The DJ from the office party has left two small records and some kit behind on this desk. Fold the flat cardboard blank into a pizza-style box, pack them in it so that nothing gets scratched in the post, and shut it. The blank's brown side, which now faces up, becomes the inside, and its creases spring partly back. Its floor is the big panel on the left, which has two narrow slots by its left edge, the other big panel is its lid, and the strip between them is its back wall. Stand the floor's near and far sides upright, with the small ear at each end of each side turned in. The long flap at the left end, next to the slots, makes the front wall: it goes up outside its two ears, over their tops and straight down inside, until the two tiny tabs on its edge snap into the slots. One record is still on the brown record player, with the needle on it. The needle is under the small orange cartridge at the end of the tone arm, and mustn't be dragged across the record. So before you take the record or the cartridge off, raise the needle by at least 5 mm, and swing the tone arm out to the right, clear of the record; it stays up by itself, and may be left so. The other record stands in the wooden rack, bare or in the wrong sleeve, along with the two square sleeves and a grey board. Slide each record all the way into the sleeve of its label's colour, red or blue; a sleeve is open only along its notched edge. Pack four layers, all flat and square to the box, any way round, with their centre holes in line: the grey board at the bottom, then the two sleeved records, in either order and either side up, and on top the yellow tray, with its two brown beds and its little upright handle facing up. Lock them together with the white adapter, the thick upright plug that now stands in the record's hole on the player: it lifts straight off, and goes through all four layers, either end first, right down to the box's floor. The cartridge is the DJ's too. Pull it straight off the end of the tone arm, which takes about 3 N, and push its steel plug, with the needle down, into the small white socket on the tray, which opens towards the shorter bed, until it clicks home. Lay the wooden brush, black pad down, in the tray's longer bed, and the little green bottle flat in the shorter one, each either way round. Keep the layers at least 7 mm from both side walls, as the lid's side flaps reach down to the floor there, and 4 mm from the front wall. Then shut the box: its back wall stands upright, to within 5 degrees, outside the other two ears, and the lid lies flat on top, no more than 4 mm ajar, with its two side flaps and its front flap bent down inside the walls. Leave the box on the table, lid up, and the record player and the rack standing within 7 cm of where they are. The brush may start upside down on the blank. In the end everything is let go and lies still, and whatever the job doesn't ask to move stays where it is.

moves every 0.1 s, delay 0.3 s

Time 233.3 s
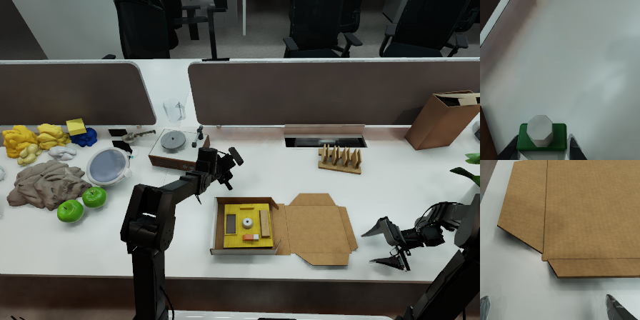C549 R597702330418558502505503600079 L480687404534563570554548431030

L501497492501506505490
L502497490501507506490
L502497490501507506490
L503498490501507506490
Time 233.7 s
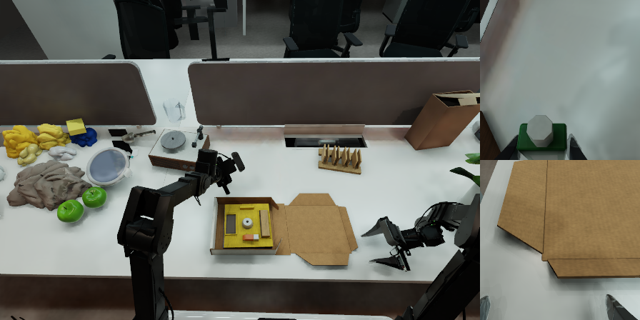C549 R597702330418558502505503600079 L480687401534566567543553427030

L502497493500505504490
L502497496500503502490
L501497498
L501496499
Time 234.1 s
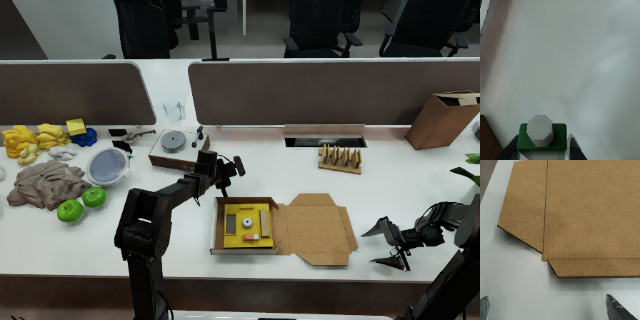C549 R597702330418558502505503600079 L480686398534568566534556425030

L502496499
L501496499
L502497499
hold
